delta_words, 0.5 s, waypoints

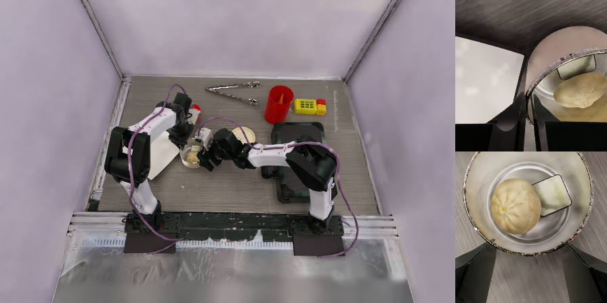R -78 921 461, -75 57 33, 41 2 91, 66. L -175 913 507, 7 98 18, 91 1 -41, 4. Camera 981, 1 88 47, 100 -1 0

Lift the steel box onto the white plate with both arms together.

R left 61 up 49 away 14 tipaway 2 cw 1 tipleft 3 close 2 L left 49 up 42 away 10 tipnear 2 cw 2 tipright 3 close 4
